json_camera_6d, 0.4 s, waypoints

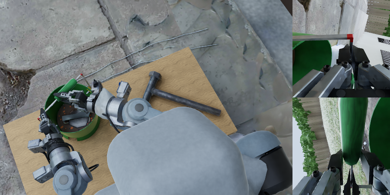R -294 -3 1214, -92 -17 36, 24 50 83, 25. L -343 43 1203, -44 -67 60, -30 -52 -80, 3. Camera 1481, 0 -37 -93
{"right": {"position": [-0.294, -0.003, 1.214], "rotation": [0.325, -0.849, 0.417, 0.238, 0.500, 0.832], "gripper": 0.025}, "left": {"position": [-0.343, 0.043, 1.203], "rotation": [-0.847, 0.532, -0.027, -0.304, -0.523, -0.796], "gripper": 0.003}}

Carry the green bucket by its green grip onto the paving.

{"right": {"position": [-0.293, -0.003, 1.215], "rotation": [0.328, -0.848, 0.416, 0.241, 0.501, 0.831], "gripper": 0.000}, "left": {"position": [-0.343, 0.044, 1.203], "rotation": [-0.847, 0.531, -0.026, -0.303, -0.522, -0.797], "gripper": 0.030}}
